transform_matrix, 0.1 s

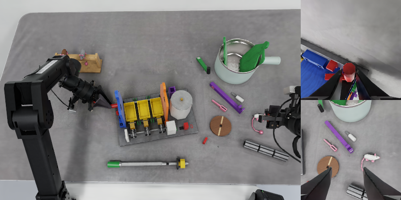R 257 -327 216, 59 11 -80, 1 -99 -13, 39. L 358 192 30, -23 -69 -69, 87 17 -46, 15. Camera -1 2 866, 41 4 -91, 2 -100 -3
right matrix: 0.806 0.013 0.592 0.257 -0.065 -0.992 0.110 -0.327 0.589 -0.127 -0.798 0.216; gripper: 0.039
left matrix: -0.438 0.870 -0.226 0.358 0.702 0.174 -0.690 0.192 -0.561 -0.461 -0.687 0.030; gripper: 0.015

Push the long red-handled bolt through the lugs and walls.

right matrix: 0.805 0.012 0.593 0.257 -0.065 -0.992 0.109 -0.327 0.589 -0.127 -0.798 0.216; gripper: 0.040
left matrix: -0.356 0.926 -0.127 0.359 0.716 0.183 -0.673 0.188 -0.600 -0.331 -0.728 0.030; gripper: 0.000
